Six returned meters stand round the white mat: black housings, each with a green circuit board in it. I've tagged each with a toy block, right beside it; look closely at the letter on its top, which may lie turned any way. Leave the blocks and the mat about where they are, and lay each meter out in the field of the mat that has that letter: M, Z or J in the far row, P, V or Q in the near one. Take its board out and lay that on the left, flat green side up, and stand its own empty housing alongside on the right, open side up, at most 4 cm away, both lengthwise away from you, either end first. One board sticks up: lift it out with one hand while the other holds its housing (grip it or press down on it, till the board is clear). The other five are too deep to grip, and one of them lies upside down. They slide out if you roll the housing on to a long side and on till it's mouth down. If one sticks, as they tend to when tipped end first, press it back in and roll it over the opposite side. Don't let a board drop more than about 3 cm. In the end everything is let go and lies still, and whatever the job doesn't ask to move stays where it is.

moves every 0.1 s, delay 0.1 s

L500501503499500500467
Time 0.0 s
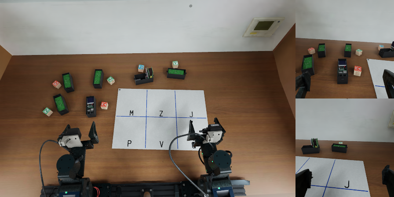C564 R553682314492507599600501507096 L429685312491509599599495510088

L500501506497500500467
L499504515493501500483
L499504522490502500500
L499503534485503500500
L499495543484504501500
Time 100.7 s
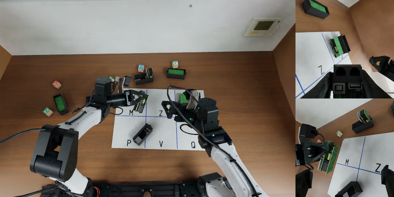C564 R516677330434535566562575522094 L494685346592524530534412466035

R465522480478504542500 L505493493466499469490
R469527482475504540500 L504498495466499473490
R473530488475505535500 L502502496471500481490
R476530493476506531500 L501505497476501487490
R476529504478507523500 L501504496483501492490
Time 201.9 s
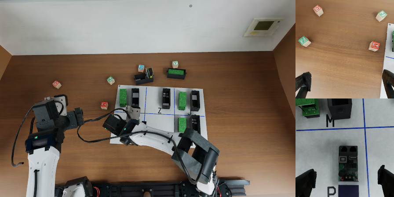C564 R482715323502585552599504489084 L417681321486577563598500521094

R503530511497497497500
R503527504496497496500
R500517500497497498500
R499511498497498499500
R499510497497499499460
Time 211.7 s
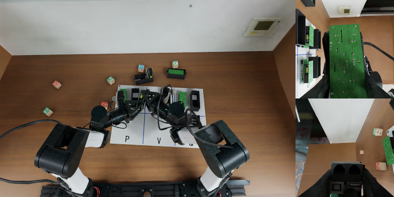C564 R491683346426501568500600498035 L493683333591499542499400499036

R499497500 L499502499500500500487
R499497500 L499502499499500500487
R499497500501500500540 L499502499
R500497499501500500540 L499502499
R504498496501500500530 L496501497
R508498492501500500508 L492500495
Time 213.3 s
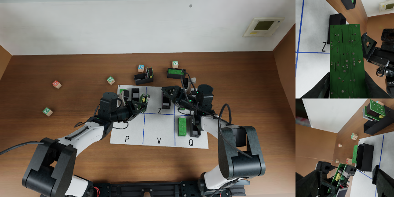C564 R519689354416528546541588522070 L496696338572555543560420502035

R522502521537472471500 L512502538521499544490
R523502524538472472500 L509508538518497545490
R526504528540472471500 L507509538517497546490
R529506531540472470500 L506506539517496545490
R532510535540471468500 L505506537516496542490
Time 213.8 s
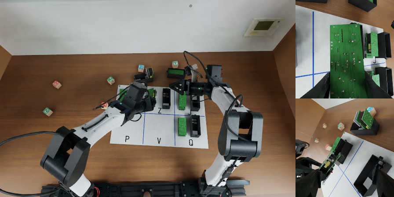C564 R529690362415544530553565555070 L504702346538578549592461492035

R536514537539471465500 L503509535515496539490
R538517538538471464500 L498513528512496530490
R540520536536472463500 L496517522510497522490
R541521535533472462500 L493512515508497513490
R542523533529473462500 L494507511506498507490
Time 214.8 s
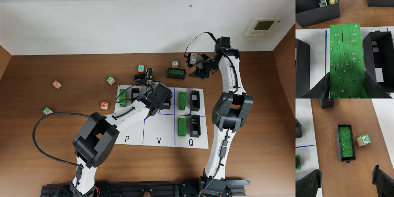C564 R554702391452580535520471594070 L506712355506580560600498492035

R496529505500495493500 L498498503
R492520499498496496500 L498498503
R491518497497496498500 L498498503
R493517496496497499500 L498498503
R494516496496497499500 L499498503
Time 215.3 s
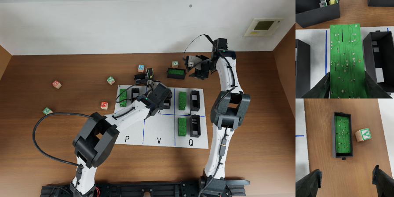C564 R555704393454582536517469593070 L505712355506580560600499491035

R494515497497497499500 L499498503
R494512497497497499500 L500499503
R494511496497498500500 L500499502
R494511496497498500500 L501499502
R493512496497498500500 L501498502
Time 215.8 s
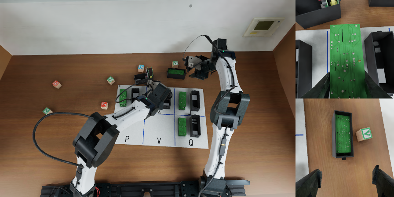C564 R555705393455582535517469593070 L505712355505580560600501491035

R494512496497497500500 L501498502
R493512495497497500500 L501498502
R494512496497498500500 L501498502
R493512495497498500500 L501498502
R494512495497498500500 L501498502
R493513495496497500500 L501498502
R493513494496497500500 L501498502
R493512494496497500500 L501498502
R491516496496497500500 L501501502
R488519497496496500500 L501504502501499499490
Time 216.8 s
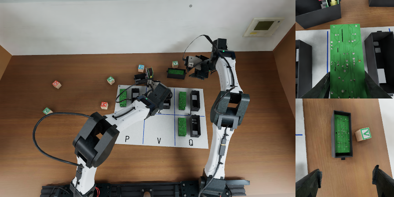C564 R555705393455582536517468593070 L505712356505579561600500491035

R482529501496495499500 L501514501
R476536505496494499500 L500524500500498499490
R473541508496494499500 L498531497
R473543509497495499500 L495537492496498501490
R478539508497496499500 L494531491496498502490
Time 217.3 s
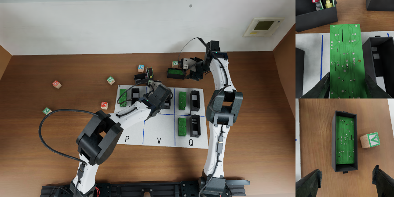C564 R547716397453582532511470595070 L507719358506578563600499492035

R481534506497497499500 L495523492496498501490
R485526503497498500500 L496514493
R488521501 L496509494
R490515499 L496508493498499500514
R492512498 L496507493498499500514
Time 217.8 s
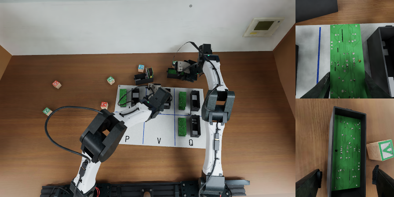C564 R545722399453583531510470595070 L507721358506578562600499492042

R492511497498500500460 L496502491498499500510
R492511497497500500460 L495496488
R492512494496499500478 L495479482
R492513493496499500480 L495462478499499499500
R492513493496499500480 L499442479502499496500
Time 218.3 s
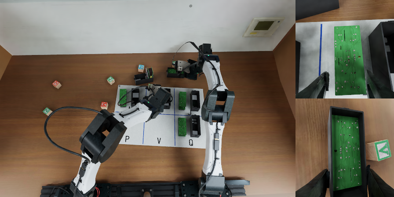C564 R545722400453582533511469594048 L506716354504579561600501492047

R492513493496499500480 L500434480504498495500
R493508489495499500490 L499446483503498496500
R493503486495499500490 L501456487502498496500
R495488478494499500490 L501470493502498496500
R498473471494499500490 L501478497502498495500
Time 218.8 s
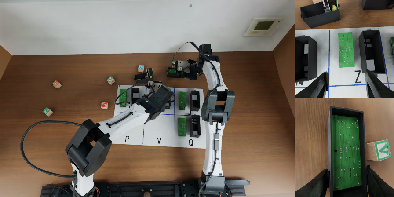C564 R545721398453583530511472595047 L506702349505578562600500492047

R494459467493501503490 L500483498501498496500
R491445468494503506490 L500485498501499496500
R480443467490509512490 L500485498501499496500
R471449464484513518490 L500485498501499497500
R461461457477517524490 L500485498501499497500
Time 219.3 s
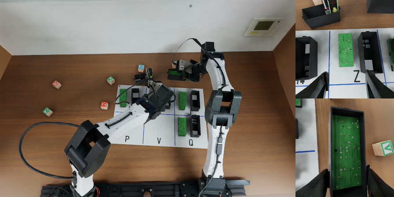C564 R543708388451583525520483597047 L506701349505578562600500493047

R452470452472518528490 L500485498501499496500
R448472448468519530490 L498487496501499496500
R447468447468520531490 L497487495501499495500
R449464448468521531490 L489487486500499489500
R450461448467521532490 L480489476499499484500
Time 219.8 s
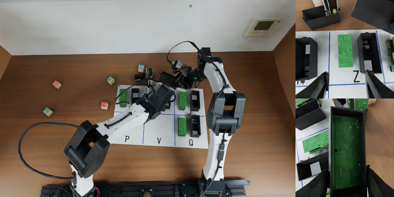C564 R528703370432572512543526586047 L506699349507576564600497493047

R451461448467520532490 L468486462497498474540
R452463447465519533490 L460482457497497466540
R454465446464518532490 L457474453497496459527
R456467446463517531490 L460470451497497456508
R460469447462515529490 L469475457496499454500
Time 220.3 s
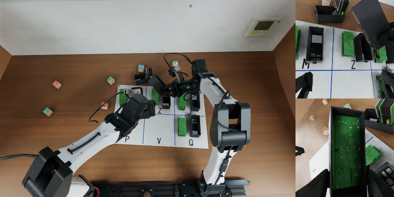C564 R511693354412545517546567559047 L488687334536561570588452497093

R463472447461513527490 L476482464496500453500
R467476448460512526490 L487496478495502454500
R469481448459511524490 L495506487493503454500
R473487452459510521490 L500514494492505457500
R477492457460509518490 L502521496490505459500
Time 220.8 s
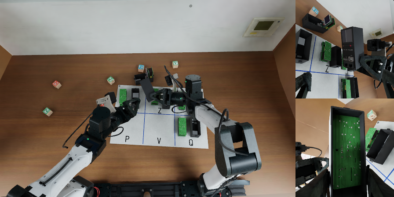C564 R498683339404520521526592531046 L482677334560522577545411490093

R484497469467507513490 L503526498488506463500
R490500479474506508490 L502527499486505465500
R495501489483504504490 L503525502486505471500
R497500492490503502490 L504523504486504476500
R498499494496502501490 L505519503488504485500
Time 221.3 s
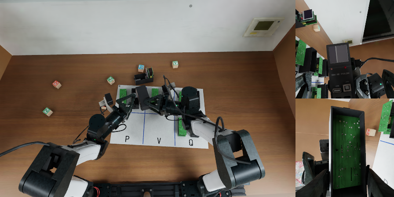C564 R494683334404516523518598506046 L483681338566499575508401491093

R498499493 L505513502490503490500
R498499493 L504505500494503494500
R498499493 L502499500497502496500
R498498493 L502499498499502498500
R498498493 L502499498499502498500
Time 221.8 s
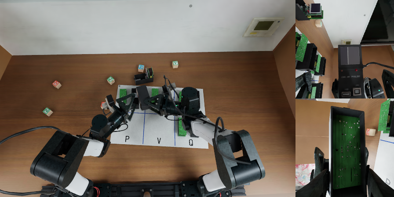C564 R494683334404516524517598503046 L484684339566500575501400499093

R498498493 L502500498499503499500
R498498493 L502501498499503499500
R498499493 L502500498499503499500
R498499494 L502500498
R499500497 L502500498
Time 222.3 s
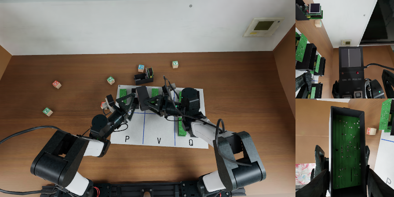C564 R494683332404516523517598503046 L484684339566500575501400499093

R499500498 L501500498
R499500498 L501500498
R499500498 L502500498
R499500498 L502500498
R499500498 L501500498
R500500498 L501500498
L501500498
L502500498
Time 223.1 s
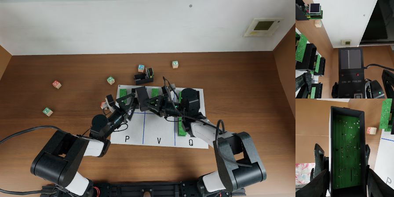C564 R494683332404516523517598504046 L484684339566499575501400499093

L502500498
L502500498
L503500500
L505499502
L510499508498502501500
L515500513498502502500
L519499515498502503500
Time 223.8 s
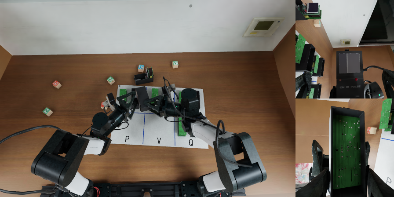C564 R494683332404516523517598504046 L487683343568501574501400500093

L520499516499502503500
L515500512500501503500
L511501509
L506504504
L504504501
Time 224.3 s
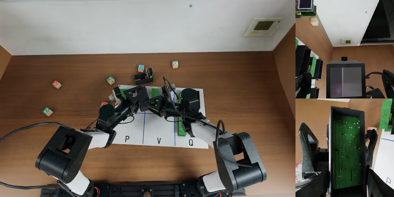C564 R494683332404516523518598504046 L491682347568501573502400500093

L503504499
L503504499
L503504499
L503504499
L503504499
L503504499
L502502499
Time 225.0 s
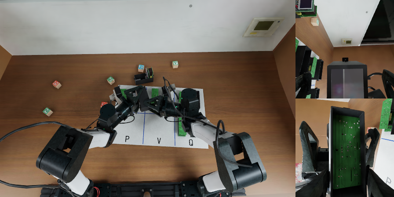C564 R494683332404516523518598504046 L492682347569502573503400500093

hold
hold
hold
hold
L501500500500500500460
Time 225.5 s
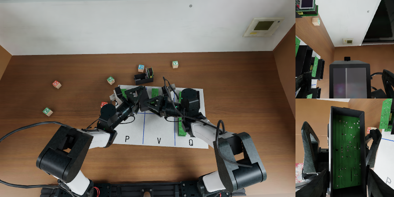C564 R494683332404516523518598504046 L492683347569503573504400501093

L501499500500500500460
L500499500500500500460
L500499500500500500472
L500499500500500500483
L499500500500500500487
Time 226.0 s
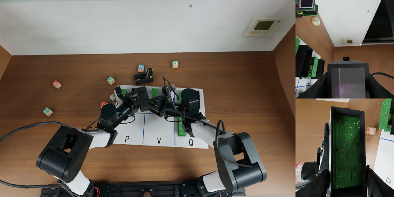C564 R494683332404516524518598504046 L492683347569503573504400501041

L499500500500500500487
L499500500500500500487
R500499500500499500535
R501499500500499500535
R507498498500499500523 L496499496
R513500498 L493498493
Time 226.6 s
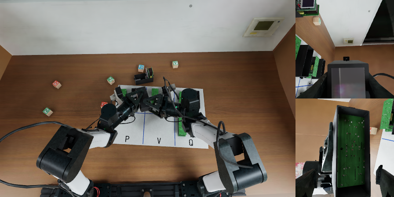C564 R494681331404515523517598506079 L492683347569504573504400501041

R525500495 L482504483500502502490
R536502494497500499500 L470509474500505505490
R534502493 L456517464500511509490
R526501492 L450524459500517513490
R514505493 L453530455501523516490
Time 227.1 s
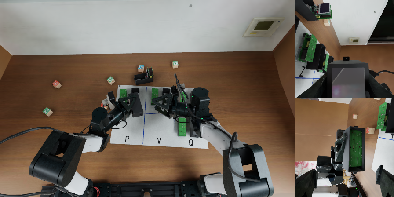C564 R505678330404516524517598506080 L478692341570515570513401508041

R508508495 L459530452503528517490
R504509497497499500500 L471526456507528514490
R504509498496500500500 L481519463512526510490
R504510499495501500500 L492515476515521506490
R504510499495501499500 L497517486514516503490
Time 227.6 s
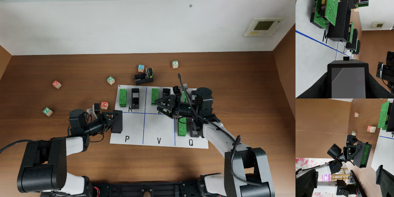C564 R505678329403515522517598509080 L462709327580534550533406510041

R504509500495501499500 L500513493511511501490
R504509500496501500500 L500507496509507499490
R504508501496501500500 L500498498507505498490
R504508500496501500500 L500495498504503497490
R504509500495501500500 L500493498503503497490
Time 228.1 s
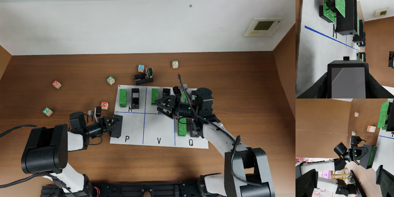C564 R505678328403515522517598509080 L462715326582533547537407500041

R504509500495502500500 L500493498502502497490
R504509500495502500500 L500494498502502497490
R504509501494502500500 L500494498502502496490
R504508501494502499500 L500494498501502496490
R504508501494501499500 L500494497501502496490
